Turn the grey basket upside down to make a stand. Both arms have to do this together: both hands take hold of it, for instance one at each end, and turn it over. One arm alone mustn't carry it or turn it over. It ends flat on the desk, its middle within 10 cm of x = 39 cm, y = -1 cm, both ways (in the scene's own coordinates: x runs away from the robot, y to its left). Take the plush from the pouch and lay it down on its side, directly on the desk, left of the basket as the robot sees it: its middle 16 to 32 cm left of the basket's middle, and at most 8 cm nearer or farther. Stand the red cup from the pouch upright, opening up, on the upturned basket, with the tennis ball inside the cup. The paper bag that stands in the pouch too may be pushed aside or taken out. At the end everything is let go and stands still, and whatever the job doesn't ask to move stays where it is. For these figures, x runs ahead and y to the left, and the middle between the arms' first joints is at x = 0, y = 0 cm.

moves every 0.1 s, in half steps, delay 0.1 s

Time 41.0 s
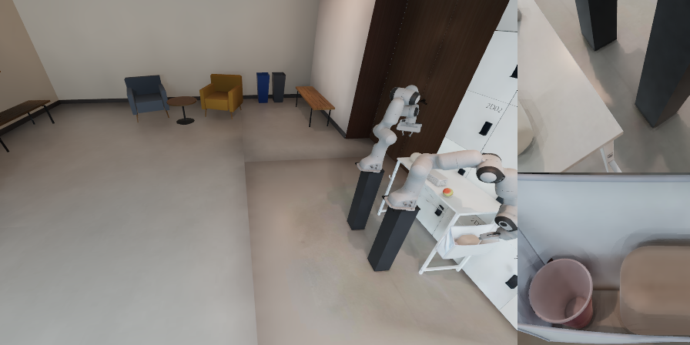C533 R893826533486588545599509513078e836687546 L859748782484590460411505546039e792637735

hold
hold
hold
hold
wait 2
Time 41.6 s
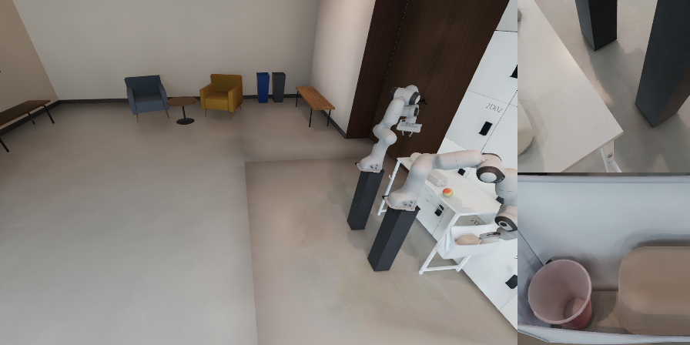C533 R893825532486588546599509512078e836687546 L859748782484590460411505546039e792637735

R485542525512500498495
R468584549522502497495
R453632576532504495492
R446666592538506496492
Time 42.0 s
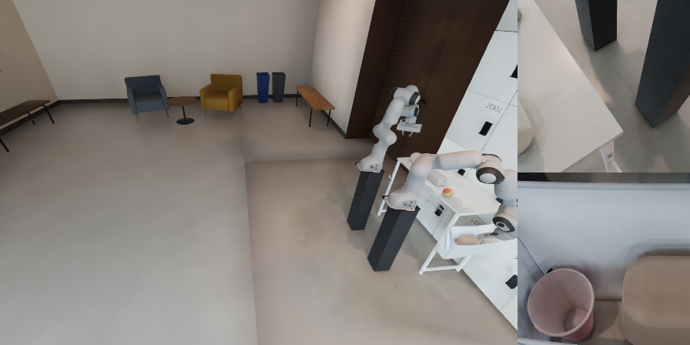C533 R890829536487585551599508513070e836690544 L859748782484590460411505546039e792637735

R456670592528506495495
R472660587518506495492
R495630570508504496492
R512604557504502496492
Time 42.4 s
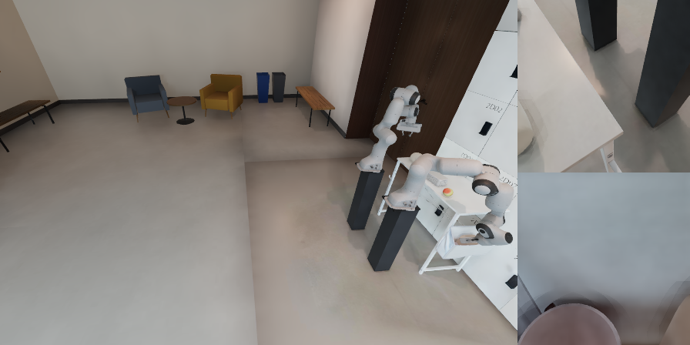C533 R880851550488578562599506512048e836705540 L859748782484590460411505546039e792637735

R521566531500502496492
R522540511500500498492
R520524501498500498492
R518516497500500498492
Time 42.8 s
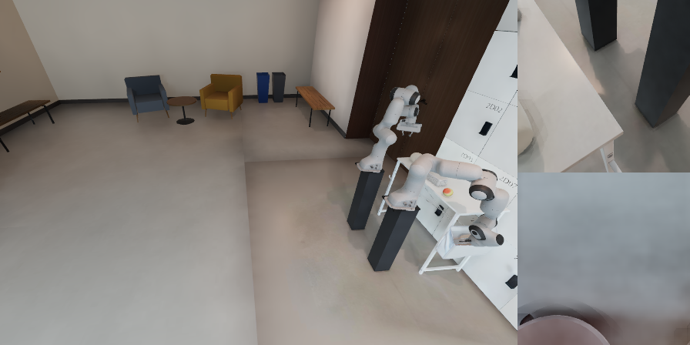C533 R879860556490577563599505511035e837714540 L859748782484590460411505546039e792637735

R516514499500500498492
R514516501500500500493
R510516502500500500492
R506514502500500500492
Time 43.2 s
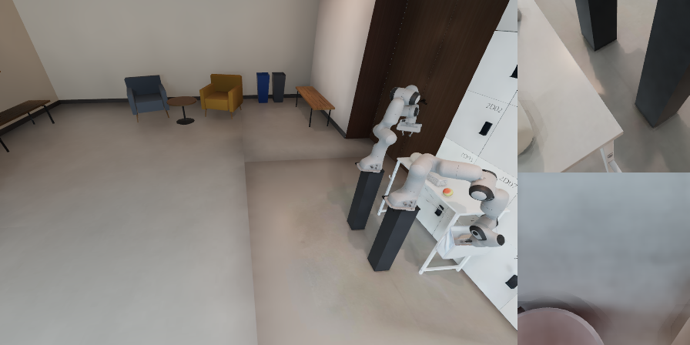C533 R881860555490578562599504511012e837715540 L859748782484590460411505546039e792637735

R502508502500500502506
R500504500500500502493
R500498498
R498496498500500502505
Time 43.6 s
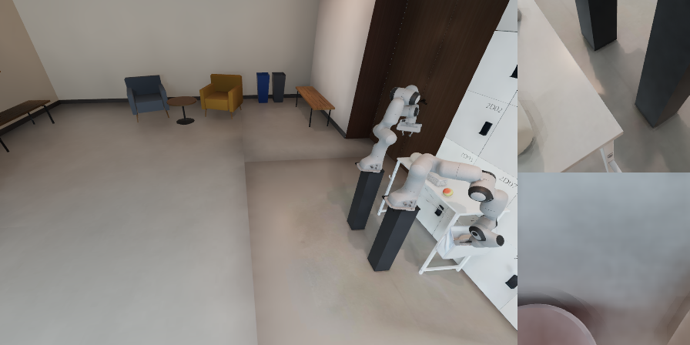C533 R882862556490578562599503511005e837717541 L859748782484590460411505546039e792637735

R498494498
R496494500
R496496500
R496496500
R498496498
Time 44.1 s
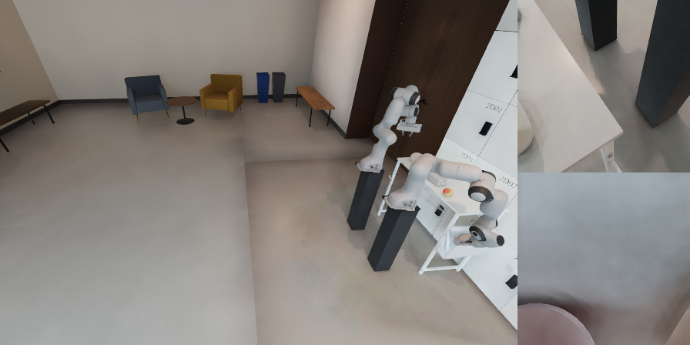C533 R882862556490577563599503511006e837717541 L859748782484590460411505546039e792637735

R498496498
R498496498
R500496498
R500496500
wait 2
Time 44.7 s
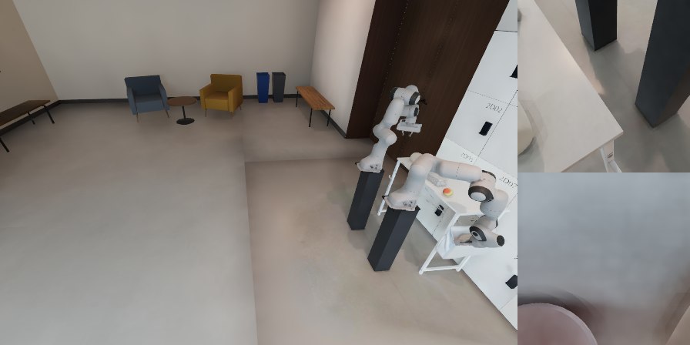C533 R882862556490577562599504511006e837717541 L859748782484590460411505546039e792637735

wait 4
R504498502
R512498502
R524498503
R536498503
R556494502
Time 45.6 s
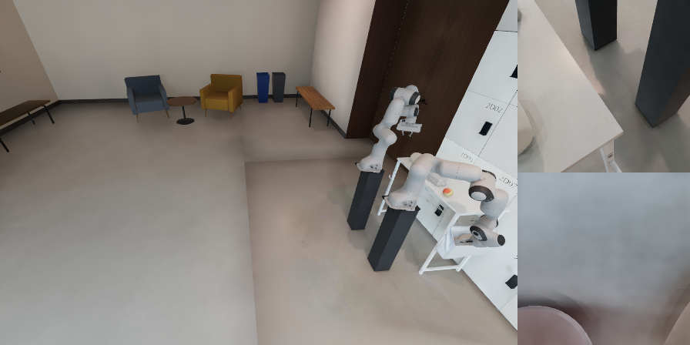C533 R883861556489578562599505511006e838716541 L859748782484590460411505546039e792637735

R570490501
R586484503
R596480506
R604478506
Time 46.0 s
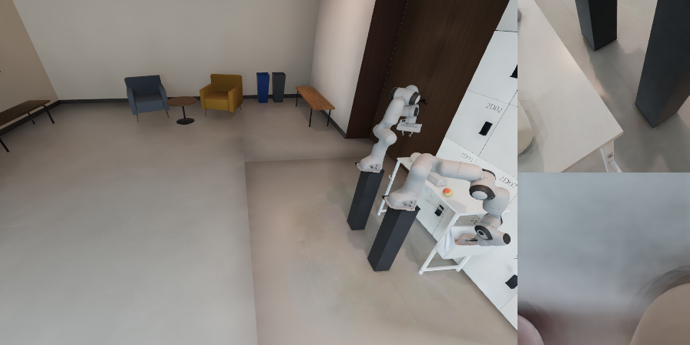C533 R891858556488578562599505512006e841716544 L859748782484590460411505546039e792637735

R610478506
R612484509
R612492507
R606506506
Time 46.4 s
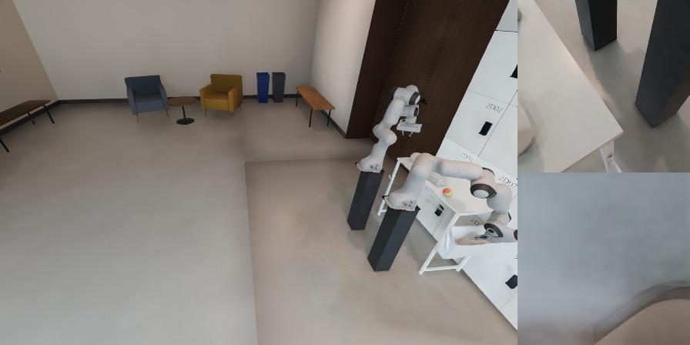C533 R906852558488578561599505512006e844717549 L859748782484590460411505546039e792637735

R602518504
R596528500
R594532496
R568534493
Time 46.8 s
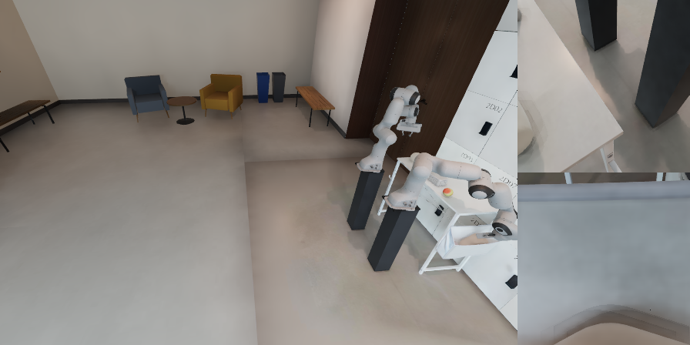C533 R920849560488578562599506513006e847723555 L859748782484590460411505546039e792637735

R543534488
R519532485
R507528482
R503524484
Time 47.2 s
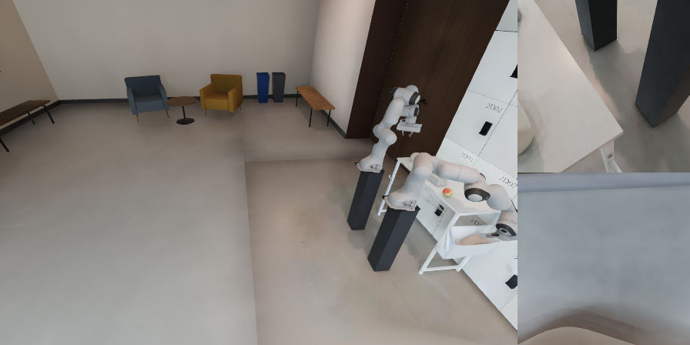C533 R927850561488577562599505512006e848732559 L859748782484590460411505546039e792637735

R500524488
R498524490
R496524492
R496524492
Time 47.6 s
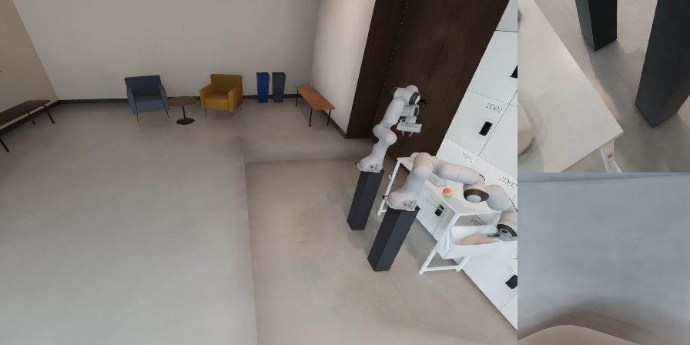C533 R928851560489577562599505512006e848733559 L859748782484590460411505546039e792637735

R494524492
R494524492
R494524492
R494524492
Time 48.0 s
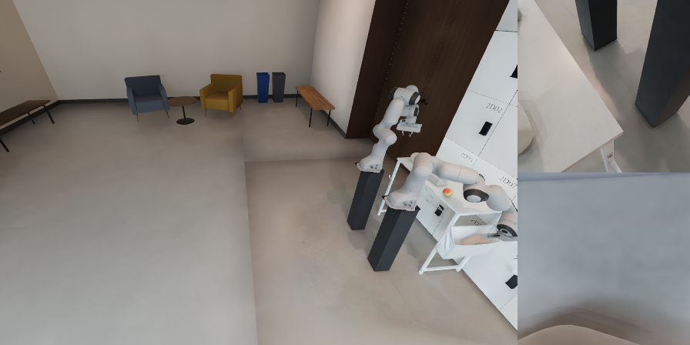C533 R928851560489577563599505512006e847734559 L859748782484590460411505546039e792637735

R504522492501514484500
R514520491501524470500
R520518491504534458500
R514516491504538452500
R506514492504538450500
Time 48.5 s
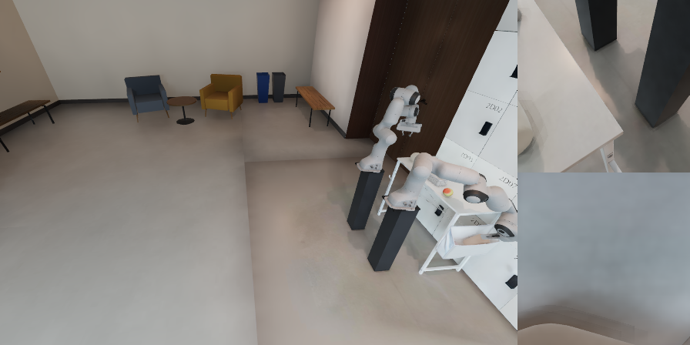C533 R933851559502578563600495503006e847733557 L859748782484590460411505546039e792637735

R500512494504538450500
R500512498502530458500
R500512500501524466500e473506467
R498514500499516478500e485508481
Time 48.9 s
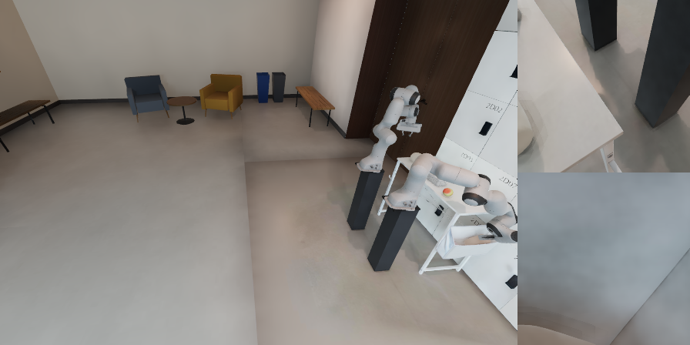C533 R937851558534571562594471482006e842731549 L859748782484590460411505546039e792637735

R496514500497510486500
R492514498496506492500
R490514496496504494500
R490514494496504494500
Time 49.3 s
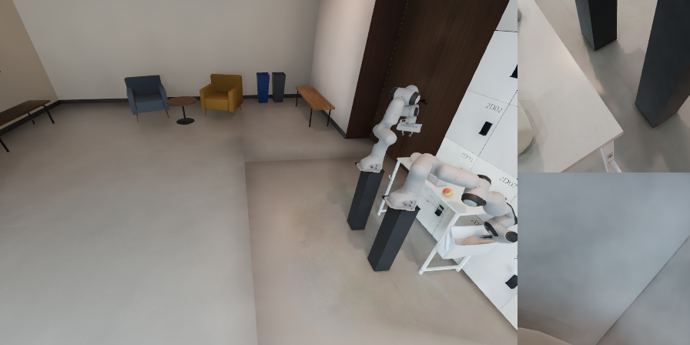C533 R938851559540569561591466478006e841731548 L859748782484590460411505546039e792637735

R490514494496504494500
R488512496
R488512496
R488512496
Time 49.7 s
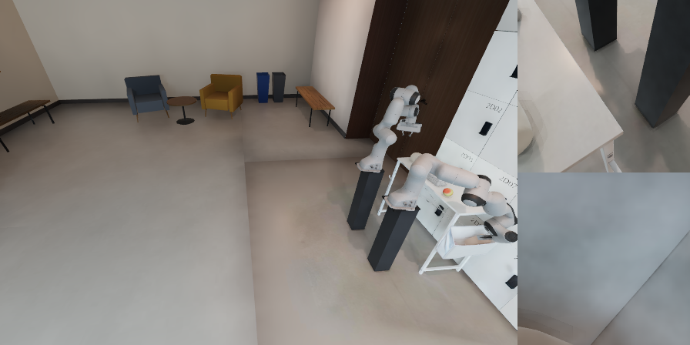C533 R938851559541569560591465478006e841731548 L859748782484590460411505546039e792637735

R490496492
R493480486
R491460476
R491442466
R468424453498500498505
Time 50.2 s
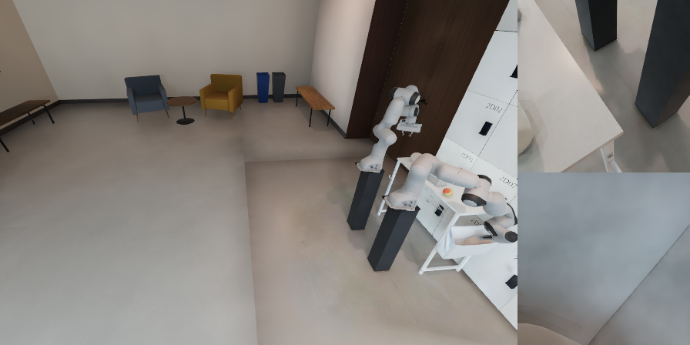C533 R938850557542569560591465477006e840730546 L859748782484590460411505546039e792637735

R446414442498500498505
R401412434491488516540
R365412428485478531537
R337414429476464549540
